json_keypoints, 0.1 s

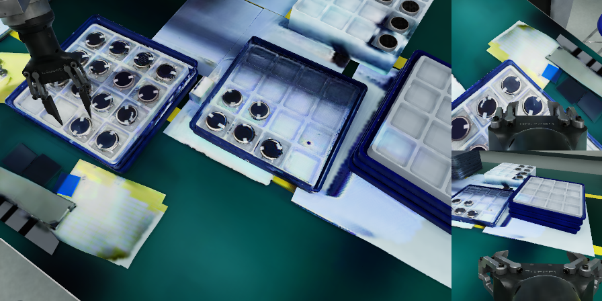R 297 -350 165, 78 19 -60, 26 -97 3, 102. L 333 312 85, -32 -35 -88, -75 67 1, 53. Camera 198 -114 650, 37 23 -90, 54 -84 0
{"right": {"points": [203.4, -372.9, 236.7, 281.1, -290.8, 163.7, 312.7, -408.4, 166.8]}, "left": {"points": [370.8, 354.0, 190.5, 305.2, 336.6, 85.0, 359.8, 287.9, 84.5]}}

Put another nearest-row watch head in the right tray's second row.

{"left": {"points": [370.9, 355.4, 183.6, 305.9, 337.9, 77.9, 359.9, 289.5, 77.5]}}
